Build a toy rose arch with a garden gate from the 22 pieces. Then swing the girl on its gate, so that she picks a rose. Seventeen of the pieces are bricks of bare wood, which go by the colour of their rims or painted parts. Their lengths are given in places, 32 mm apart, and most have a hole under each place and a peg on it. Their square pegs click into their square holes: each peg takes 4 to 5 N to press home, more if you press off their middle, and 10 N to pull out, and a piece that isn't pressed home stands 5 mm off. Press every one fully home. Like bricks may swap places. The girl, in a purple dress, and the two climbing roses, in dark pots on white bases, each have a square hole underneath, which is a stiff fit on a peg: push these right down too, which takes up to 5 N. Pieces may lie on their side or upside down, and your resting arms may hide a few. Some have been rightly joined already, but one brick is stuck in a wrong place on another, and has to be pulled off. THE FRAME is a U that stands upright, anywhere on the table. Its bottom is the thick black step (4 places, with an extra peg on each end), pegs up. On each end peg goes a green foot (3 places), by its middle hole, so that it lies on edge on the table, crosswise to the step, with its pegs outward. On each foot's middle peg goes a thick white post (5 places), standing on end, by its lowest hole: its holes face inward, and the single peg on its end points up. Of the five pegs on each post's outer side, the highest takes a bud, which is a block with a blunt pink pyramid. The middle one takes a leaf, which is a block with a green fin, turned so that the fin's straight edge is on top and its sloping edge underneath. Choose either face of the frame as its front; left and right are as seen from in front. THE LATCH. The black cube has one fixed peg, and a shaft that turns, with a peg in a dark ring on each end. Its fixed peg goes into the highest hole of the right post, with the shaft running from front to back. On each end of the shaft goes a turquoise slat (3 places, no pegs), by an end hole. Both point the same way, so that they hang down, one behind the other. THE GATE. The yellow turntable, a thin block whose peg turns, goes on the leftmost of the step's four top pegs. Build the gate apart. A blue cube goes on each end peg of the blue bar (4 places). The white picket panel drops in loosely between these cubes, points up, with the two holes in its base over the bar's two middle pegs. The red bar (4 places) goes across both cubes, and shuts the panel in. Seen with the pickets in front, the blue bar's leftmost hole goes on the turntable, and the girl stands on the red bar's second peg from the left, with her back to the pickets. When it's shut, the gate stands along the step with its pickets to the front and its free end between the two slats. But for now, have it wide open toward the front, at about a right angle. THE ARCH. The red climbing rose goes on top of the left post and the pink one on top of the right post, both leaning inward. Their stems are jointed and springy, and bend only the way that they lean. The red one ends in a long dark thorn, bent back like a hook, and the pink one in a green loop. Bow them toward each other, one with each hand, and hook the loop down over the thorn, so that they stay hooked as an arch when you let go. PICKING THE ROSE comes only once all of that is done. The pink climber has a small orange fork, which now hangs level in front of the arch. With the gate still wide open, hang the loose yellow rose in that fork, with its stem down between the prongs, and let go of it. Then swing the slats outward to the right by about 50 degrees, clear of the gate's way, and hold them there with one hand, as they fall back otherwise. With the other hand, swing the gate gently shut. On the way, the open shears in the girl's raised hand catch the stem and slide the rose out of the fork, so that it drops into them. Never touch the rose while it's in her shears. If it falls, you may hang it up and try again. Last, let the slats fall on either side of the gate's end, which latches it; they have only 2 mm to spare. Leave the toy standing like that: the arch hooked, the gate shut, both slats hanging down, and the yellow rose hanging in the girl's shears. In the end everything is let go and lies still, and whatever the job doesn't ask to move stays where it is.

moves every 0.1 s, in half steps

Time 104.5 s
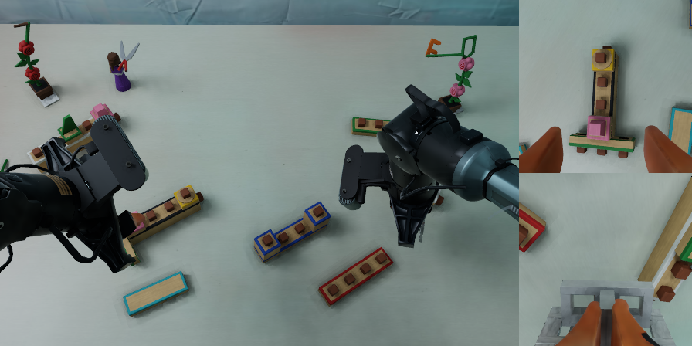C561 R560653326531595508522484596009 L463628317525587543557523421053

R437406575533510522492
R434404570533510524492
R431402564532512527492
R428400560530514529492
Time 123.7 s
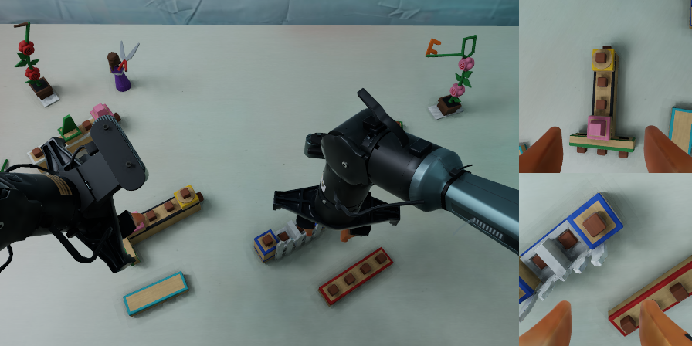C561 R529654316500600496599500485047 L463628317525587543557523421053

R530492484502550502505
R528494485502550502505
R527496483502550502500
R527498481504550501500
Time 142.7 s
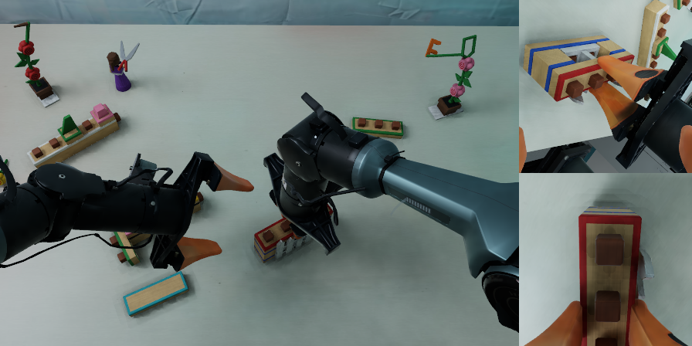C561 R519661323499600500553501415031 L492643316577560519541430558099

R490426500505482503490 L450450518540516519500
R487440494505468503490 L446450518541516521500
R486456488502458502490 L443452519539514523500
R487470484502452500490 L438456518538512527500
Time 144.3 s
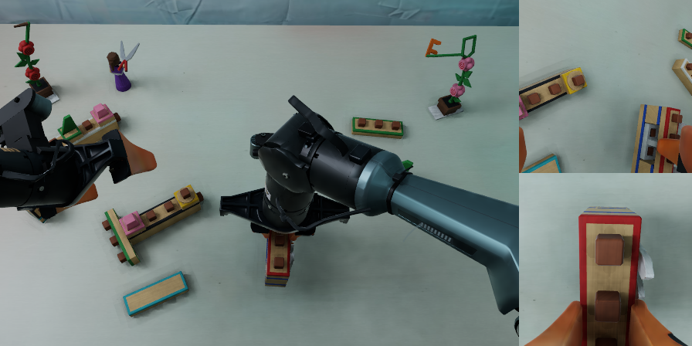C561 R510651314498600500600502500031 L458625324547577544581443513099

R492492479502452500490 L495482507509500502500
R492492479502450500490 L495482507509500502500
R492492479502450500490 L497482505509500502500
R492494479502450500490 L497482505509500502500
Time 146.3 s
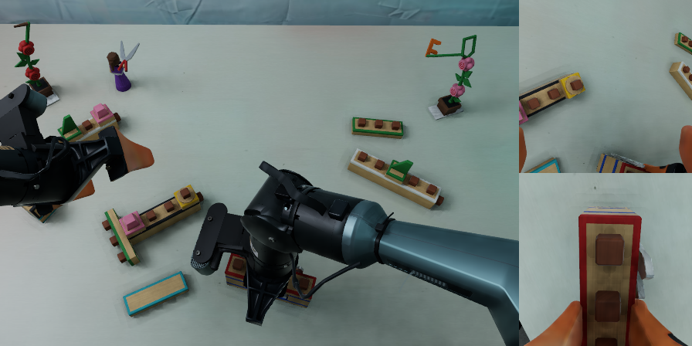C561 R507658298501600499526501597031 L458623324547575546581443511099

R493518495500490502490
R493520497500494500490
R495520497
R495520497
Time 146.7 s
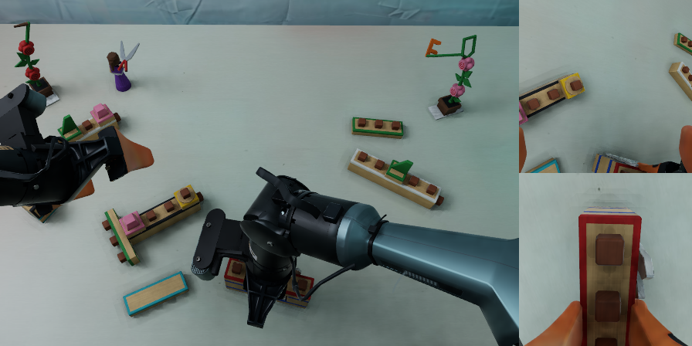C561 R506661298501600499523501597031 L458623324547575546581443511099

R495520497
R496514499
R498508498
R498502498
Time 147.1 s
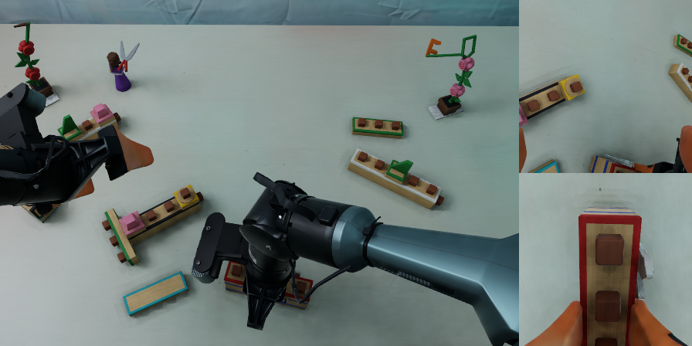C561 R506663297501600499523501597031 L458623324547575547581442511099

R498502498
R498502498
R497500496
R498502498
R498500498
R497500496
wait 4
R498500498500500502523 L505512503500512510500
R498500500500500502523 L507522505498524521500
R498480500500500502518 L510532508497532527500
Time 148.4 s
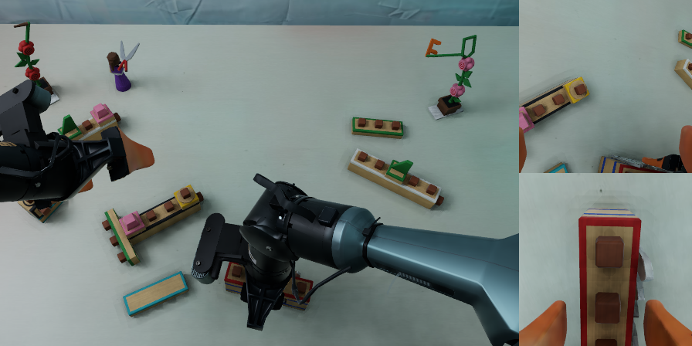C561 R506663297501600499522501597052 L458623326545577545585448505099

R500460498 L511542506493536530500
R499434506500506502500 L513546502490538530500
R497416515501512504500 L513546502490538530500
R496432531501528504500 L511546502489540529489
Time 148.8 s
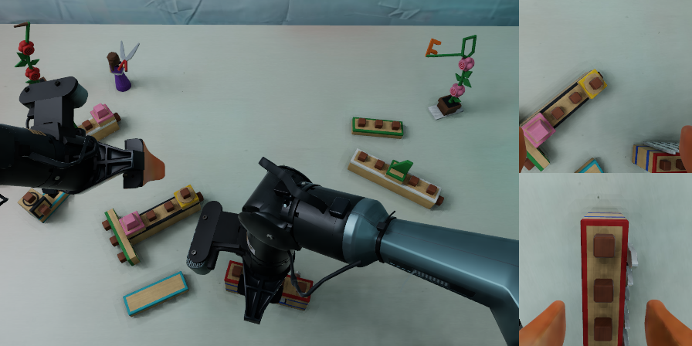C561 R505654299499600500525500597053 L460629327540585535592462487097

R498454543499540504500 L510546500489540529489
R501474549497548505500 L508548500489540529484
R503484550495550505500 L508548500489540529489
R506494552494550503500 L508550500489540529484
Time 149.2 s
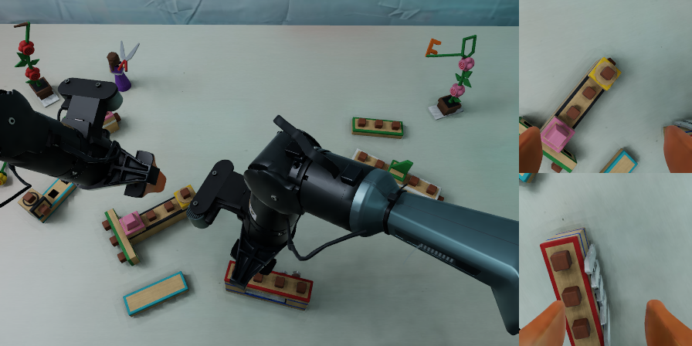C561 R504649307495600500548502588053 L462635329533591524591476468076

R508496553494550503500 L508550499489540529488
R510498553494550503500 L506550499489540529485
R510498553494550503500 L504550499489540527490
R512498553493550503500 L504550499489540527491
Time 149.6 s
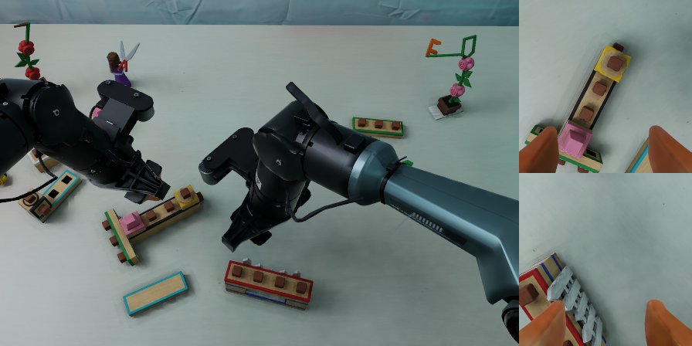C561 R505649316493600500570505571053 L463642330523596515585488448057

R514498552493550503500 L504552499489540527495
R516500554493550503500 L504554497487540527500
R518500554493550503500 L504554497487540527500
R520502553493550503500 L502558498487540527500
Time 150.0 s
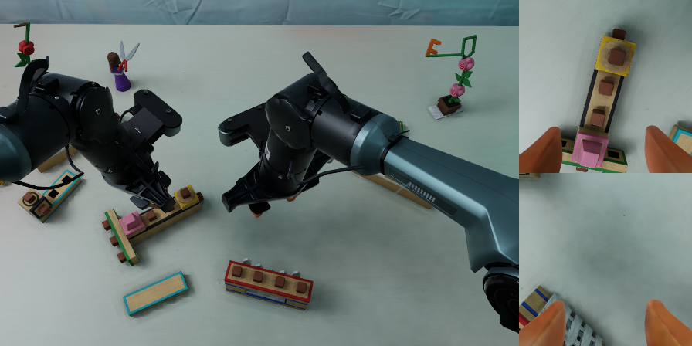C561 R507649325490600499586509549053 L465649331513599508572496430054

R522502553493550503500 L502560498487540527500
R521502549493546503500 L501560496488534523500
R520502543494540503500 L499556494491526516500
R517500535494534501500 L499548494492518512500
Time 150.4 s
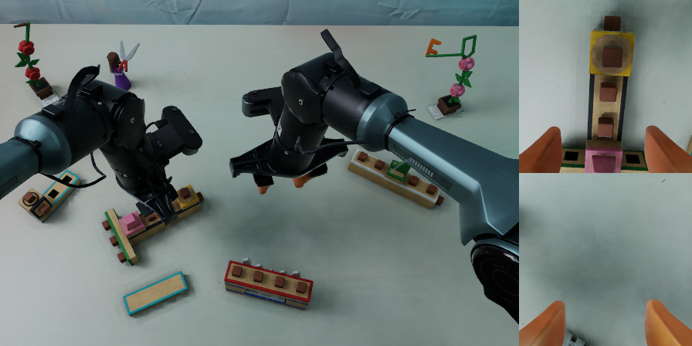C561 R510650334488599499596512527053 L466657332503600503558500419054

R512500522496524501500 L499536494493510507500
R512500518496520501500 L499530492493504505500
R511500516496518501500 L498528490495502505500
R512500518496518501500 L498528488495500505500
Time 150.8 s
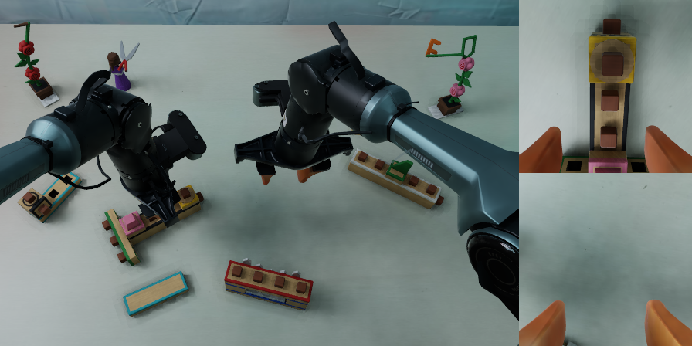C561 R512650337487599499598513516053 L466660332502600503555501417054

R512500520496518501500 L498528488494500503500
R512500518496516501500 L496526489493500503500
R512500518496516501500 L496526489493500503500
R509500513496512501500 L496524489494500503500
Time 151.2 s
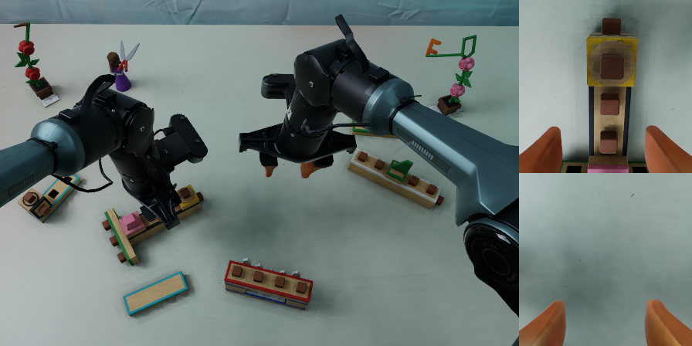C561 R513651340486599499599514508053 L466662332502600502555501417054

R508500509498508500500 L496520489494500503500
R505500503 L496518489494500503500
R505498503 L496516489493500503500
R504500501 L496516489493500503500
R504500501 L496516489493498503500
R504500501 L496514489494498503500
R504500501 L496514489494498503500
R504498501 L496514489494500503500
R504498501 L496514489494500503500
R504498501 L496514489494500503500
L498514488494498503500
L498514488494498503500
L496514489494498503500
L496514489493500503500
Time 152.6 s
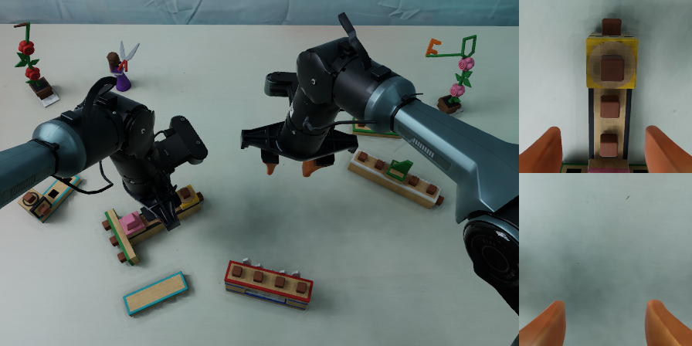C561 R514651340486599499599514506053 L466662332502600503555501416054

L496514489493500503500
L496514489494498503500
L496514489494498503500
L496514489494498503500
L496514489494500503500
L496512489494500503500
L496514489493500503500
L496514489493498503500
L496512489494498503500
L496512489494498503500
L496512489494498503500
R509504517498516500500 L496512489494498503500
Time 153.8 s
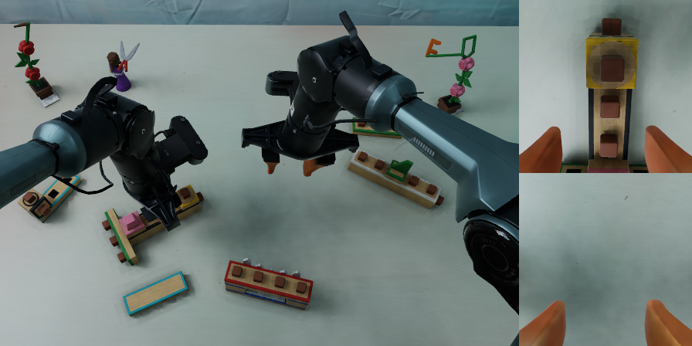C561 R514650341486599499599514505053 L466663332502600503555501416054

R521506535496532503500 L496514489493500503500
R529508545494544503500 L496514489494500503500
R534508549493546505500 L496512489494498503500
R535508546493546505500 L496512489494498503500
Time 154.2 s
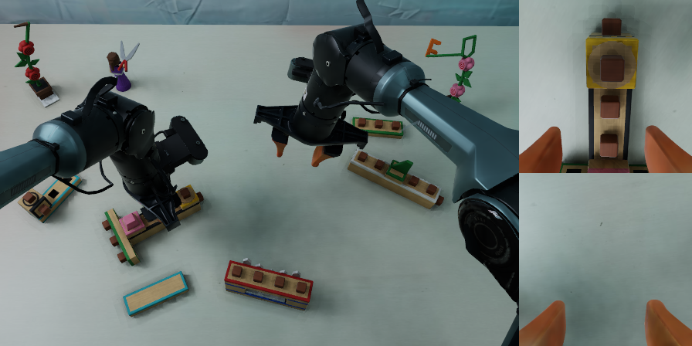C561 R519652348484599500597515481053 L466663332502600503555501416054

R535508544493546505500 L496512489494498503500
R537508544493546505500 L498512488493500503500
R539510544493548505500 L496512489493500503500
R541510543493548505500 L496512489494500503500
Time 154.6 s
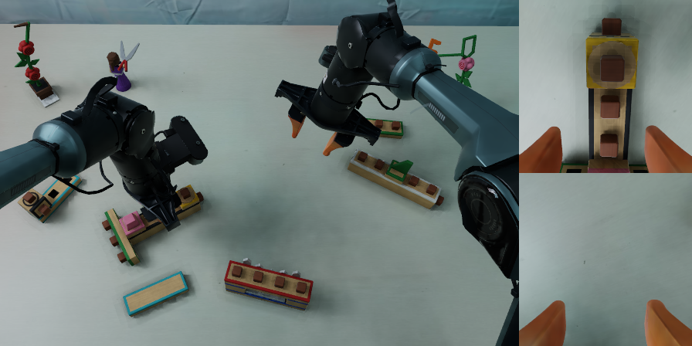C561 R526653357481598500588517455053 L466663332502600503555501416054

R543512543493548505500 L496512489494498503500
R542512541493546505500 L496512489494498503500
R544512540493546505500 L496512489494498503500
R546512538493546505500 L496512489494498503500
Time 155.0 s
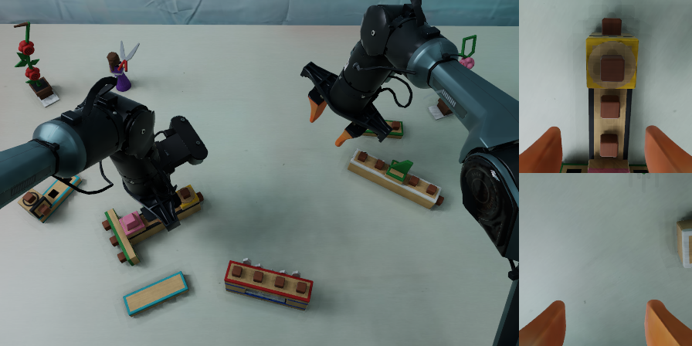C561 R534656364479598502572517433053 L466663332502600503555501416054

R548512536493546505500 L496512489493500503500
R549514533493546505500 L496512489493500503500
R549514533493546505500 L498512488494498503500
R551514533491546506500 L496512489494498503500
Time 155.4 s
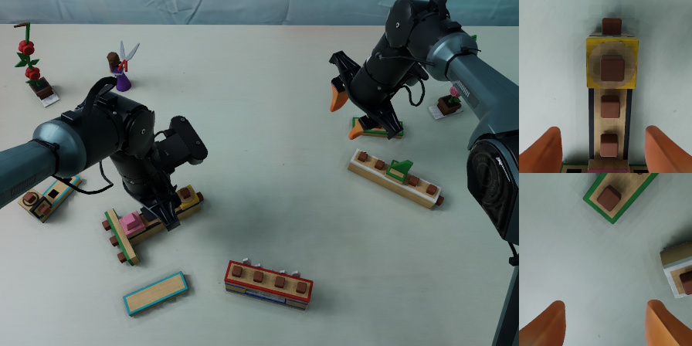C561 R543658370477597504551515415053 L466663332502600503555501416054

R553516533491546506500 L496512489494498503500
R555518530491546506500 L496512489494500503500
R554518526491546506500 L498514488493500503500
R554520524491546506500 L498512488493498503500
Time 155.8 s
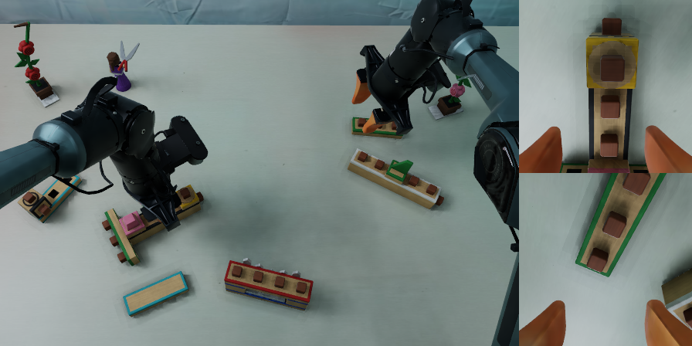C561 R553662376476597505526512404053 L466663332502600503555501416054

R549518521491542506500 L496512489494498503500
R535514514493532505500 L496512489494498503500
R528514509493526505500 L498512488494500503500
R523512506494522503500 L498512488494500503500
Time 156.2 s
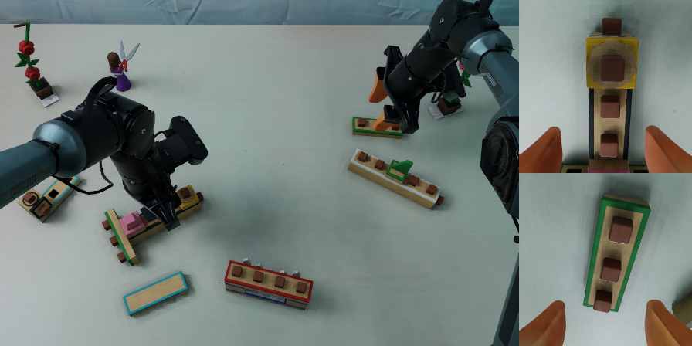C561 R560665378474596506507508401053 L466663332502600503555501416054

R522512506494518503500 L496512489494500503500
R519510504494516503500 L496512489494498503500
R515508503496512503500 L496512489494498503500
R510510498496510503500 L496512489494498503500
